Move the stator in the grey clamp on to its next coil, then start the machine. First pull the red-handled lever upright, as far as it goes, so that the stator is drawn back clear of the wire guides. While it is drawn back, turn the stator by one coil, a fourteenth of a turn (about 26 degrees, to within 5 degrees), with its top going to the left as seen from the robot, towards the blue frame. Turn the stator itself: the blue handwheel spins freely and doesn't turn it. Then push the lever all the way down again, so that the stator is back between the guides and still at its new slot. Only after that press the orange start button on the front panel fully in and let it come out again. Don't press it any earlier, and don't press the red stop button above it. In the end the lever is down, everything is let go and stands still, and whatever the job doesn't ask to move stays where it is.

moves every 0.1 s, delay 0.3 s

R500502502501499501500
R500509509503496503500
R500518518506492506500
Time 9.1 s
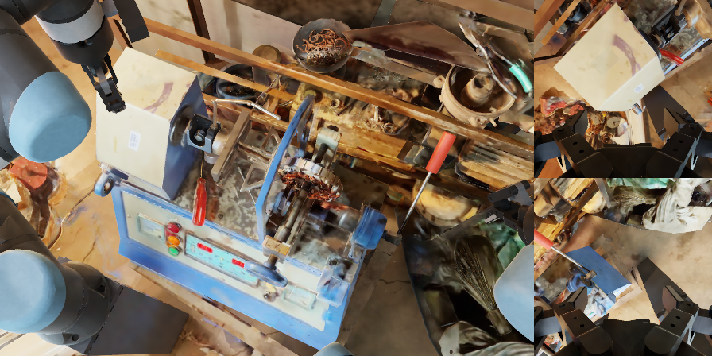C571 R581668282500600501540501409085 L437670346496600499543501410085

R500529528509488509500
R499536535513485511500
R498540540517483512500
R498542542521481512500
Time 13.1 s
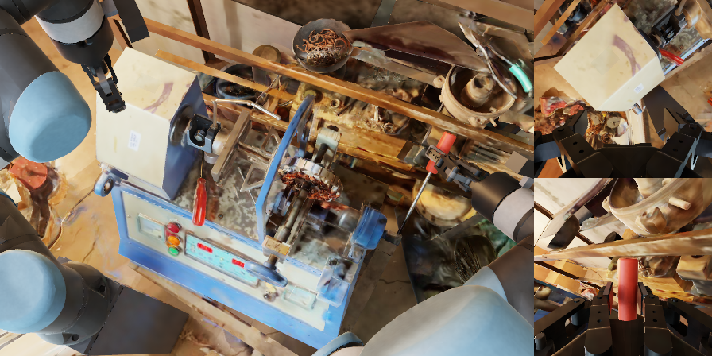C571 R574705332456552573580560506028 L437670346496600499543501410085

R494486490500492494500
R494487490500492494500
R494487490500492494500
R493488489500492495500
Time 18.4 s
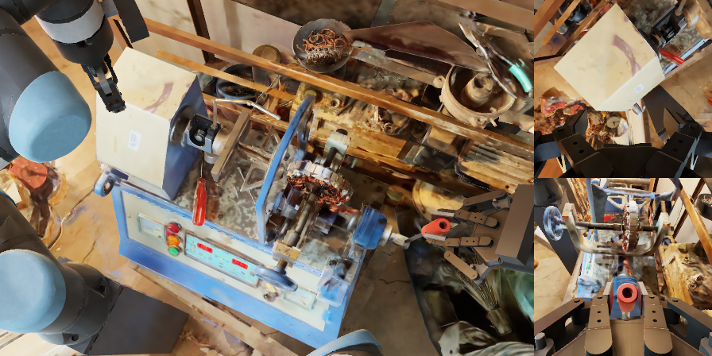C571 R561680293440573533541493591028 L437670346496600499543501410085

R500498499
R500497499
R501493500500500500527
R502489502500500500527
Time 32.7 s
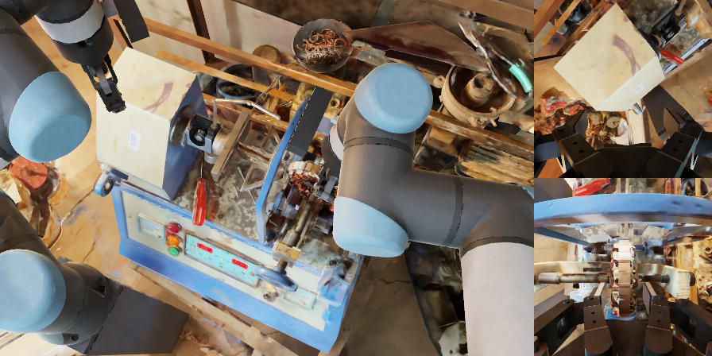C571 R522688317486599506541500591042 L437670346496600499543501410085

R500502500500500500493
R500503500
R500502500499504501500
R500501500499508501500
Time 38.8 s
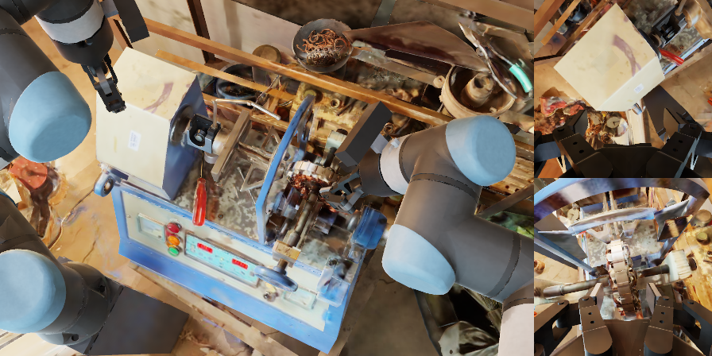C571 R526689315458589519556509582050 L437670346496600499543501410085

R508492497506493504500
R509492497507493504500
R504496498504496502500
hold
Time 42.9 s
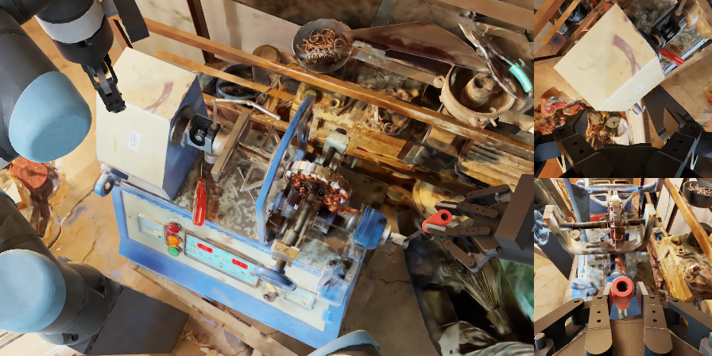C571 R563683297441572536551499586028 L437670346496600499543501410085

R502504513495512506500
R501503511495511506500
R501503511496510506500
R502504512495511506500
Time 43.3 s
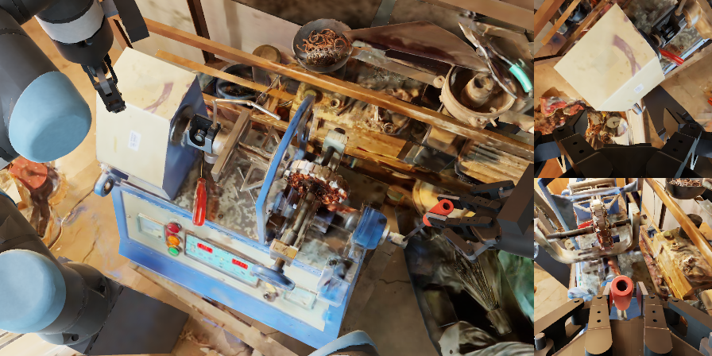C571 R564684301442571540563508578028 L437670346496600499543501410085

R502504511496510505500
R502504511496509505500
R502505512496510506500
R501505511497509506500
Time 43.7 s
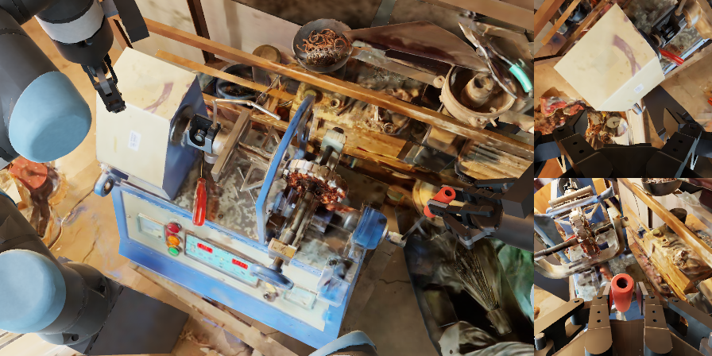C571 R565685306443569544572517567028 L437670346496600499543501410085

R501505511497508505500
R501506512497509505500
R502505510497508505500
R501506510498508505500
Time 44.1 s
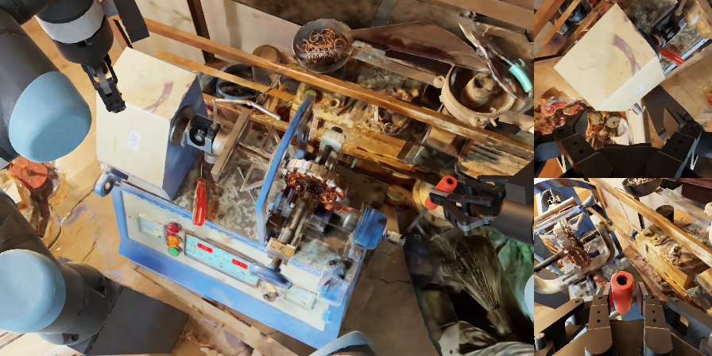C571 R567686309444568547578524558028 L437670346496600499543501410085

R502506511498508506500
R502506510498507505500
R502506510498507505500
R502507511498507505500
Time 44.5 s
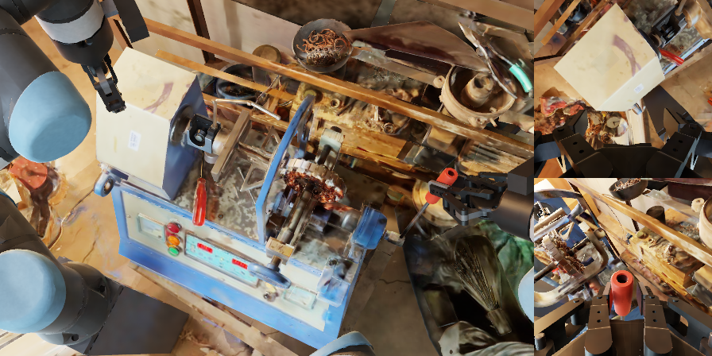C571 R568687313445566551582530548028 L437670346496600499543501410085

R501507510498506504500
R501507509499506504500
R502508510499507505500
R501508509499506505500
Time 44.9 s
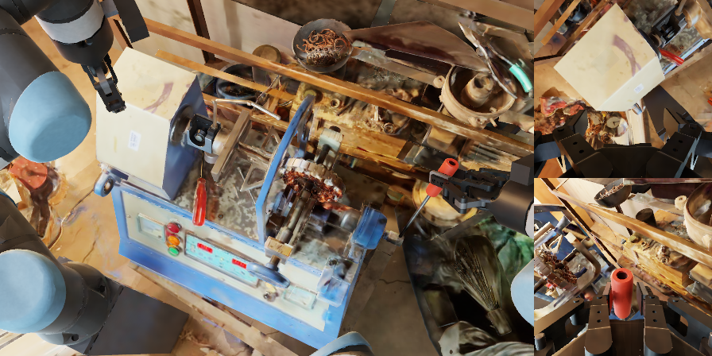C571 R569689317447564555584536540028 L437670346496600499543501410085

R501508509499506505500
R501509510499506504500
R501508508499506504500
R501509508499505504500
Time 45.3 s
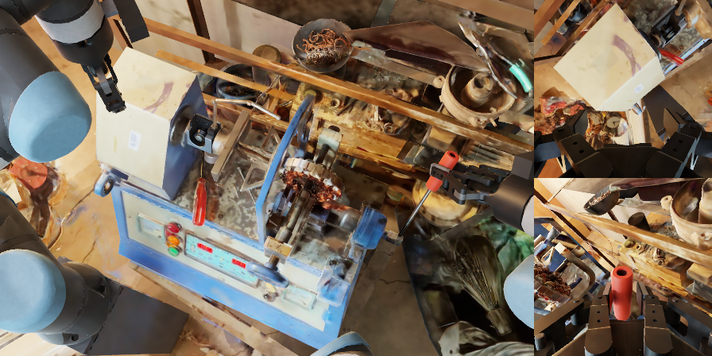C571 R570691320448562559585541532028 L437670346496600499543501410085

R501510509499506505500
R501509508500505504500
R501509507500505504500
R501510508500506505500
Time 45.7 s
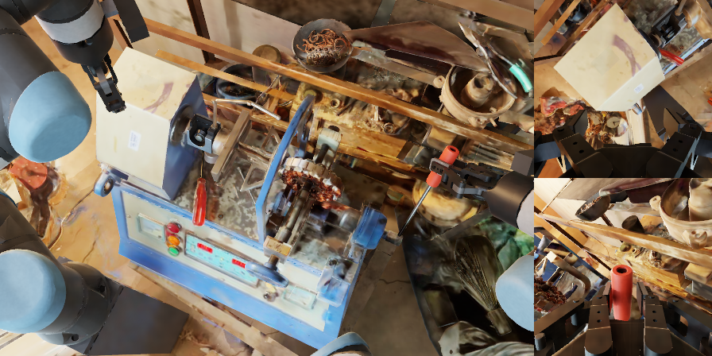C571 R571694323450560562586545526028 L437670346496600499543501410085

R501509507499505504500
R501509507499505504500
R501510508500505504500
R501510507500505504500
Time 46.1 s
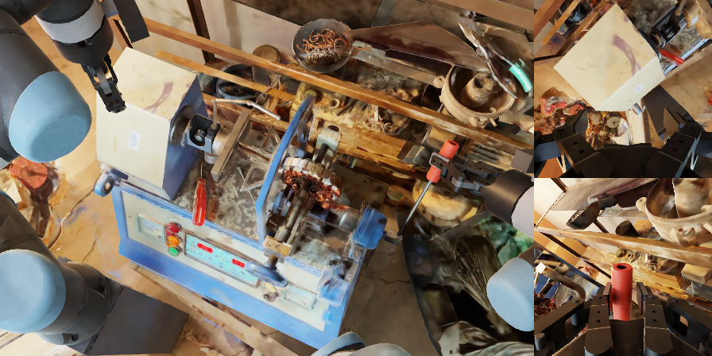C571 R573697326452557566585549519028 L437670346496600499543501410085

R501510506500504504500
R501511507500505505500
R500510506500504504500
R500511506500505504500
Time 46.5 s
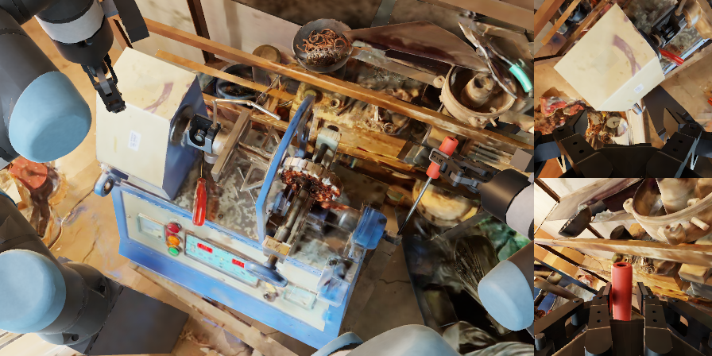C571 R574699329453555569584553514028 L437670346496600499543501410085

R501512506500505504500
R500511505500504504500
R500510505500504505500
R500512505499504505500
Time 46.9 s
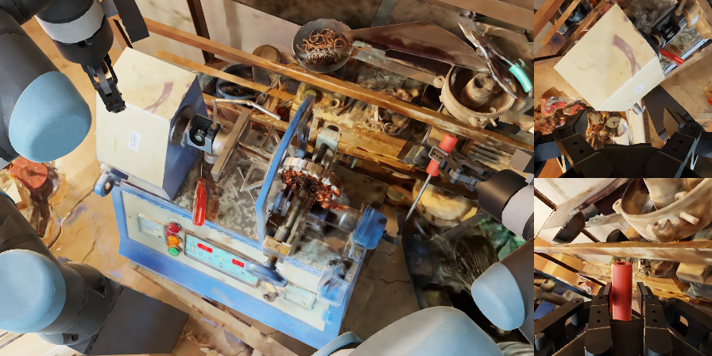C571 R575703331455553572582557509028 L437670346496600499543501410085

R501514506499505506500
R501512505498503504500
R500509504498502504500
R499507503498501503500
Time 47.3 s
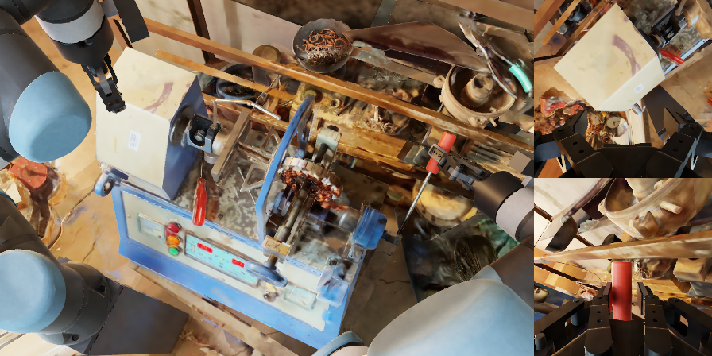C571 R576706333457550575579561504028 L437670346496600499543501410085

R499505502
R499504501499501501500
R499503501
R499503501
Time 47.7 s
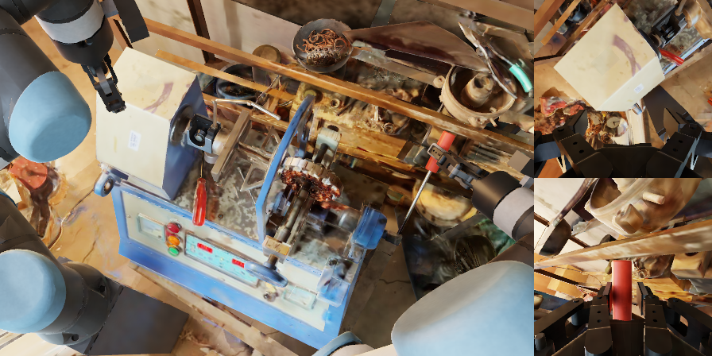C571 R576709334457550575577564501028 L437670346496600499543501410085

R500502500
R500501498
R501496494500500501512
R502492491500500500512
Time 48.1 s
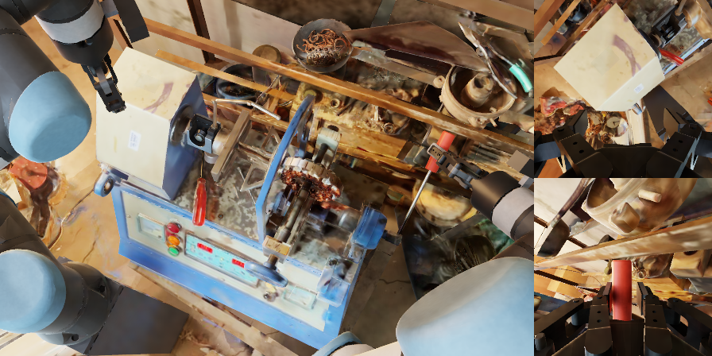C571 R576710335457550575576565500028 L437670346496600499543501410085

R502493493500500500511
R503494492
R505495490
R507492487
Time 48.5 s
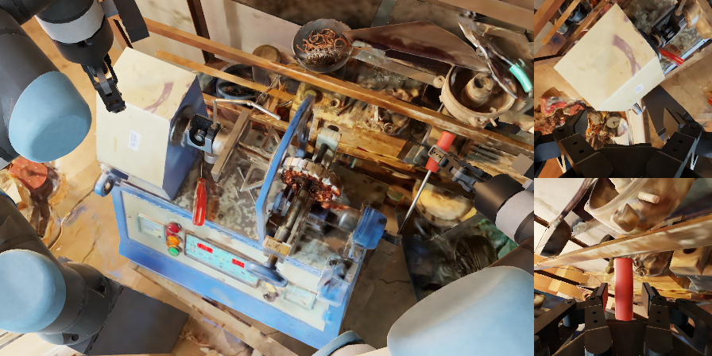C571 R577708333457550575576565500040 L437670346496600499543501410085

R507492488
R504495492
R504495492500500500460
R505494491500500500460
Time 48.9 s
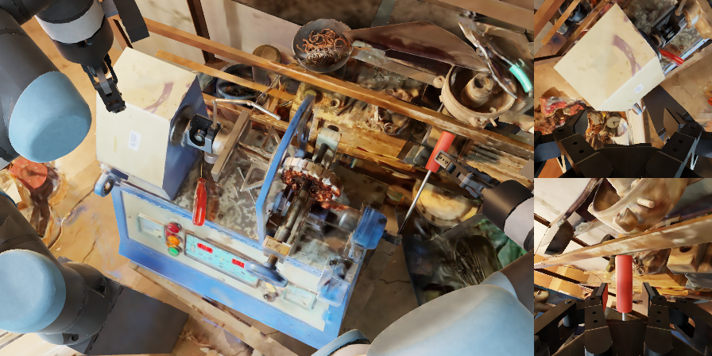C571 R579706329457550575576565500040 L437670346496600499543501410085

R505494492500500500461
R502497497500500500476
R500500500500500500491
hold
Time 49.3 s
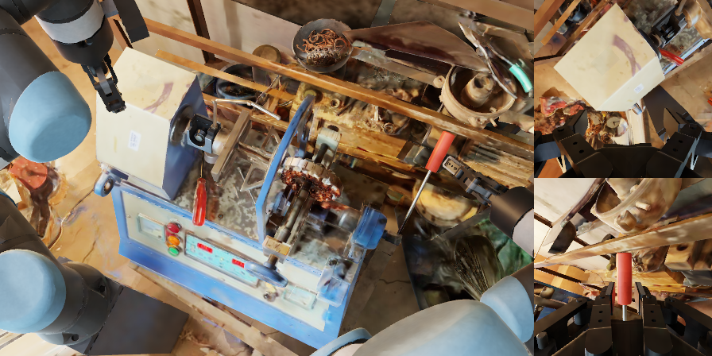C571 R580704326457550575576565500016 L437670346496600499543501410085

hold
hold
R496498500500499499499
R487492500499497497499
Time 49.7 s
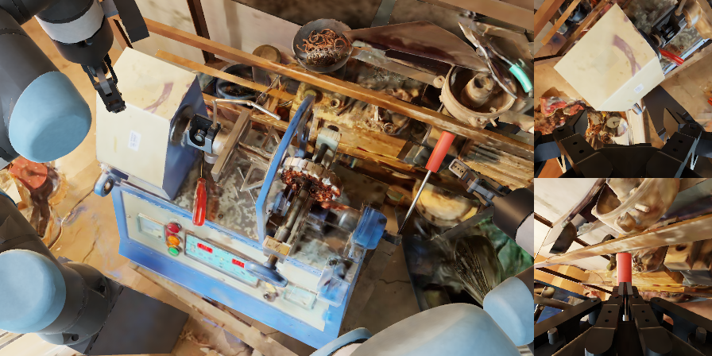C571 R581703325457550575576565500001 L437670346496600499543501410085

R472483500499495494499
R456475498498493491499
R443468495498491489499
R432464490498490487499
R425461483500489485499
R420460474501490483499
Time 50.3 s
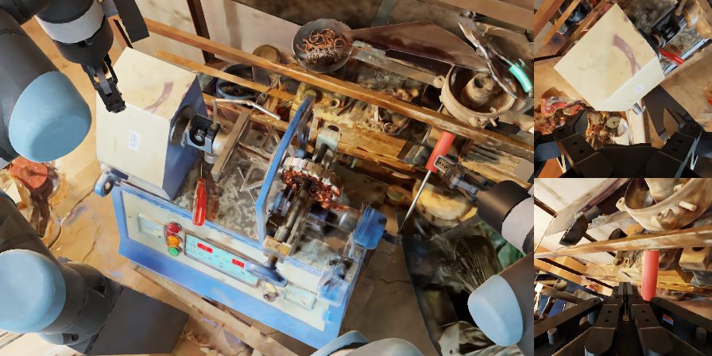C571 R570697325456555571581559504001 L437670346496600499543501410085

R419460466503490483499
R420462459504491484499
R425465453506491485499
R433469448508492486499
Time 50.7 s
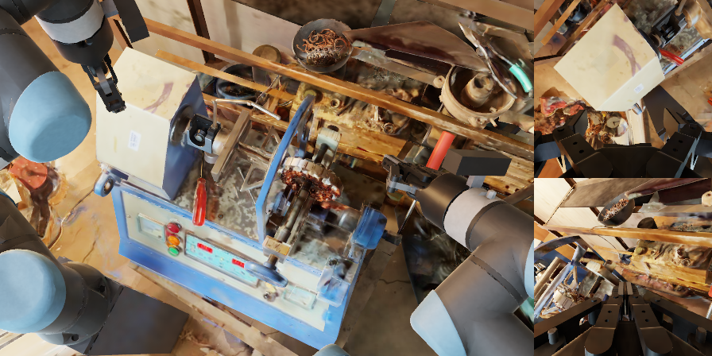C571 R543682319459563566589542515001 L437670346496600499543501410085

R441473446509493487499
R450477447509495489499
R460482451508496492499
R470486458508497494499
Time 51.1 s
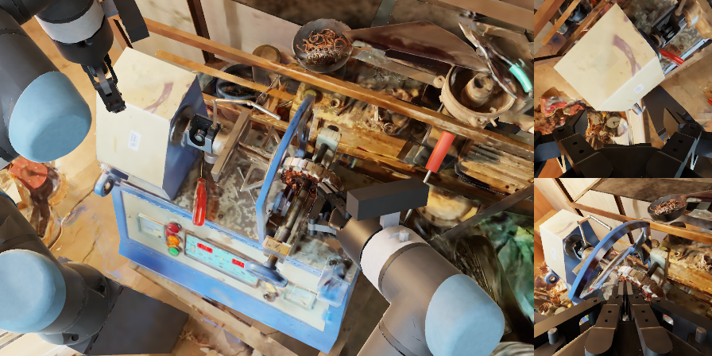C571 R517669302465565567594523527001 L437670346496600499543501410085

R479491468506497496499
R487495480504498498499
R494499491
R498501497
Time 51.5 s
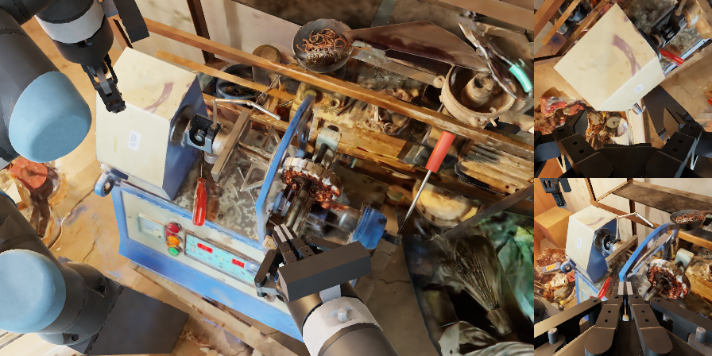C571 R503662286468561572594509534001 L437670346496600499543501410085

hold
hold
hold
hold
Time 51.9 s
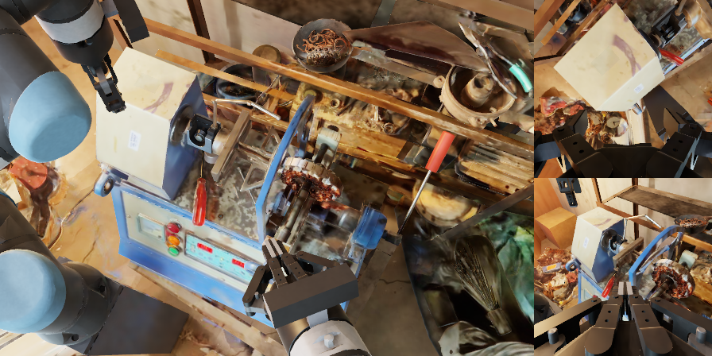C571 R501661282468560573593507535001 L437670346496600499543501410085

hold
R500501500
R498504502498500499499
R496509504496499498499
R492516507493498498499
R489521509493498497499
R483527510492498496499
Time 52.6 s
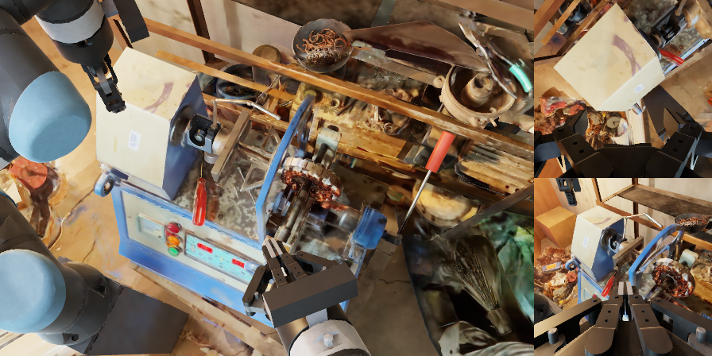C571 R500662282468561573593507535001 L437670346496600499543501410085

R476533510493498494499
R469539508493498494499
R462543504495498493499
R456546498496498493499
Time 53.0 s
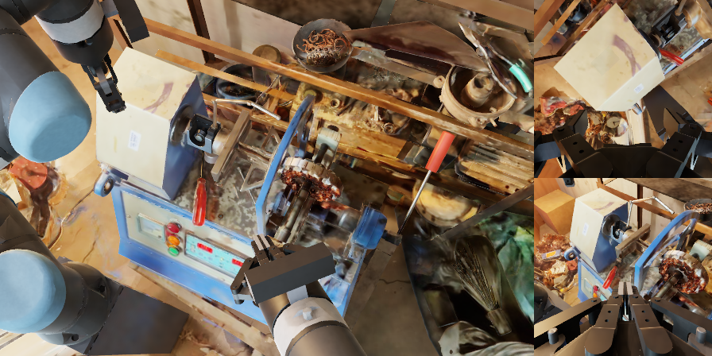C571 R496670285469568566593506537001 L437670346496600499543501410085

R452548491499498492499
R450549484501498492499
R452548476503498493499
R456546470504498495499
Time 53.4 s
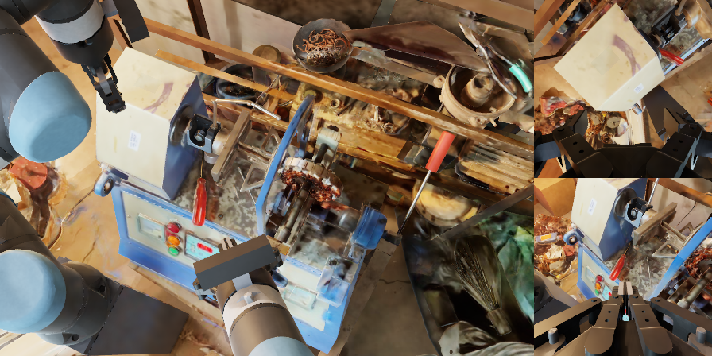C571 R482685287473574561592501539001 L437670346496600499543501410085

R462541467504498496499
R469535467505498497499
R476528470505498498499
R483521476504499499499
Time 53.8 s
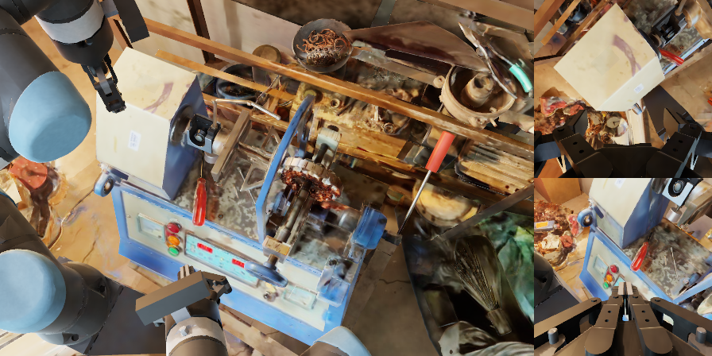C571 R465702278478574563591492541001 L437670346496600499543501410085

R490513484
R496505493
R499501499
hold
